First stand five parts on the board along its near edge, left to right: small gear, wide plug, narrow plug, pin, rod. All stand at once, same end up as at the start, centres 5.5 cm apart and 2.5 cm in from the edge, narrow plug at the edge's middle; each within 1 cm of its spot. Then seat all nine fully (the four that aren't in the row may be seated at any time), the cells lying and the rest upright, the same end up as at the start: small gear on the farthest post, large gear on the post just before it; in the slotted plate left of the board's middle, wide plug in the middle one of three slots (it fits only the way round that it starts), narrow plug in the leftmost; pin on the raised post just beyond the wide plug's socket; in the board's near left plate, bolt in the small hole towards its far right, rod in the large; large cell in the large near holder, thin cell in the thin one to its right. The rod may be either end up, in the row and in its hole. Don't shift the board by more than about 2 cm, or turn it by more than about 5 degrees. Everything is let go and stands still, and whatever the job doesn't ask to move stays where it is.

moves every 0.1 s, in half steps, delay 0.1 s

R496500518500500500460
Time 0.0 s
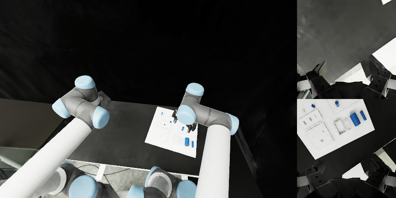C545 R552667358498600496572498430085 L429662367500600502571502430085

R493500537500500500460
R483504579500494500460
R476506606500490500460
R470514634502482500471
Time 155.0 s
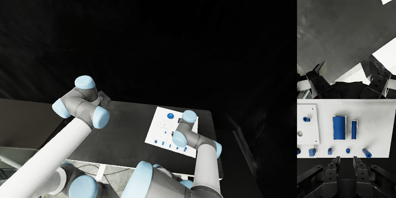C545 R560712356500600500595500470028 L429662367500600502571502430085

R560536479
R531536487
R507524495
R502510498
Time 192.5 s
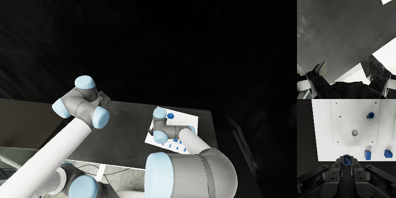C545 R519720369500600499595500470014 L429662367500600502571502430085

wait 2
R500514500
R500532498
R500548498
R500552496
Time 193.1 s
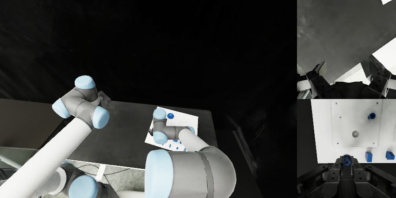C545 R519723369500600500595500470014 L429662367500600502571502430085

R500540496
R500528496
R500512496
R500508496
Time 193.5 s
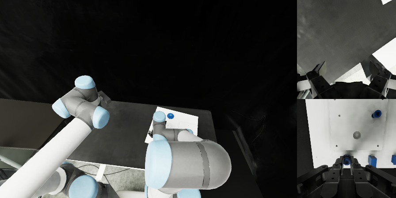C545 R519728369500600500595500470014 L429662367500600502571502430085

R501506494
R500506496
R500504496
R500504496
R500504496
R500504496
R500504496
R500504496
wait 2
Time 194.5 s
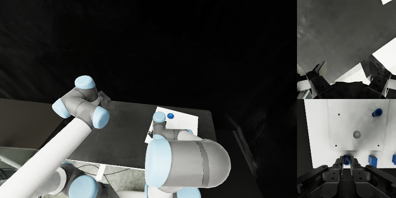C545 R519729369500600500595500470014 L429662367500600502571502430085

hold
R500500500500500500514
R500500500500500500514
R500482500500500500514
R500464500500500500505
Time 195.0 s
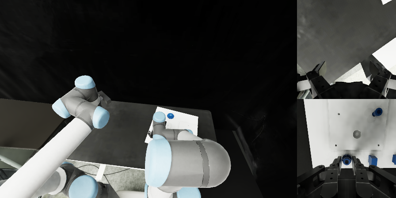C545 R519729369500600500595500470025 L429662367500600502571502430085

R527432492
R551414487
R594418476
R615438470
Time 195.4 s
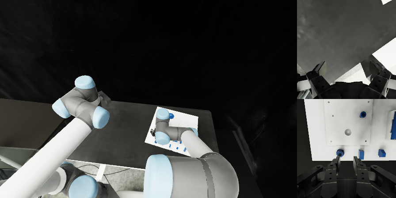C545 R525718367500600499595500470028 L429662367500600502571502430085

R634464462
R636476460
R638490458
R638498458
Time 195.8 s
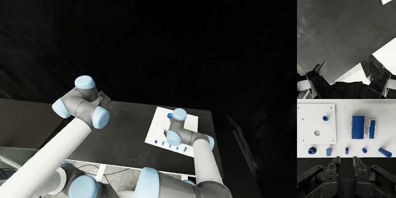C545 R548711360500600500595500470028 L429662367500600502571502430085

R620514463
R601526467
R560534479
R533536489
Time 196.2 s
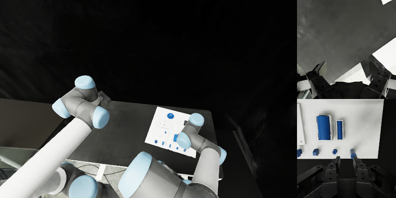C545 R569714354500600500595500470028 L429662367500600502571502430085

R506522497
R504510498
hold
hold
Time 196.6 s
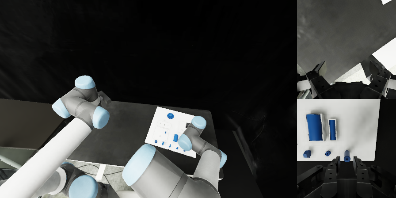C545 R571718353500600500595500470028 L429662367500600502571502430085

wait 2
R488482503
R475466508
R428462524
R390470536
R355484545
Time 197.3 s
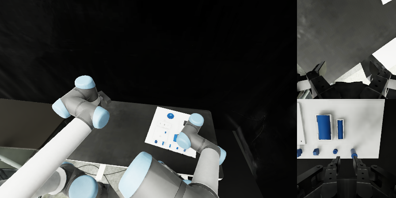C545 R563713355500600500595500470028 L429662367500600502571502430085

R351492547
R349508549
R349518549
R370542543
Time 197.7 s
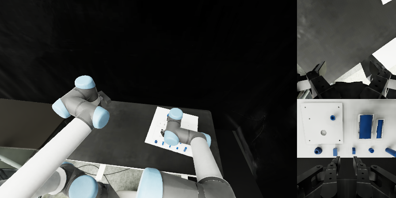C545 R536713363500600500595500470028 L429662367500600502571502430085

R390558536
R438560523
R469550511
R494526503
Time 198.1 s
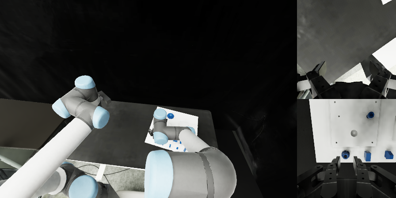C545 R519723369500600500595500470028 L429662367500600502571502430085

R496512502
hold
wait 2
R500510500
R500522502
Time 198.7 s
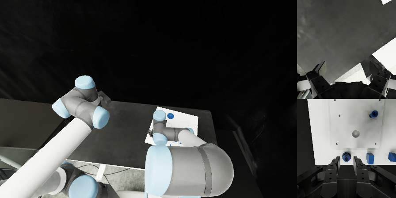C545 R519725369500600500595500470028 L429662367500600502571502430085

R500526500
R500522500
R500512498
R500506500
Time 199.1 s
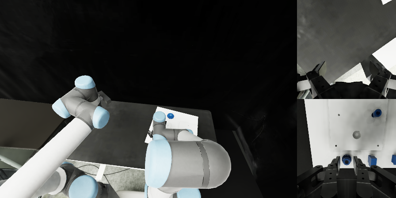C545 R519729369500600500595500470028 L429662367500600502571502430085

hold
hold
R500500498498500500473
R498498498498500500473
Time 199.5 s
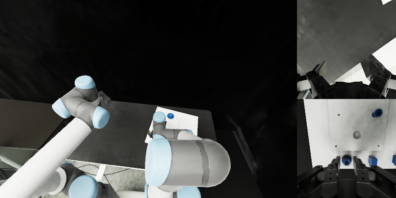C545 R519729369500600500595500470027 L429662367500600502571502430085

R500498500500500500475
R500498500500500500487
R500480502500500500487
R500462500500500500487
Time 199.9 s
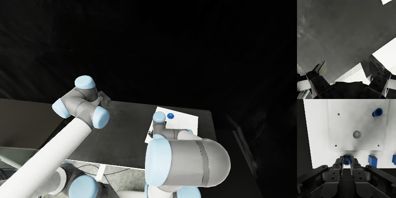C545 R519729369500600499595499470014 L429662367500600502571502430085

R500444502
R500442502
R500460504
R500482502
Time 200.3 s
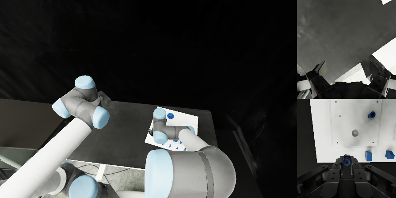C545 R519722369500600499595499470014 L429662367500600502571502430085

R500496502
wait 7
R500516500
R498532500
R498548498
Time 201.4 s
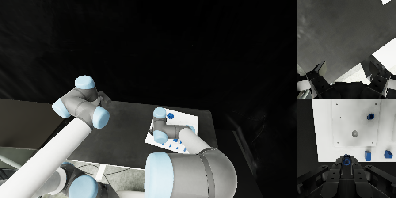C545 R519721369500600500595500470014 L429662367500600502571502430085

R498550496
R500540496
R500528496
R500514496
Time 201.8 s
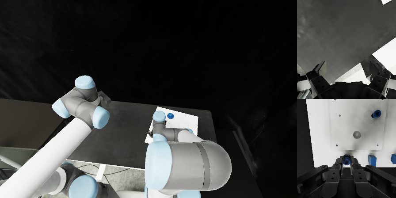C545 R519728369500600500595500470014 L429662367500600502571502430085

R500510496
R500506496
R500506496
R500504496
R500504496
R500504498
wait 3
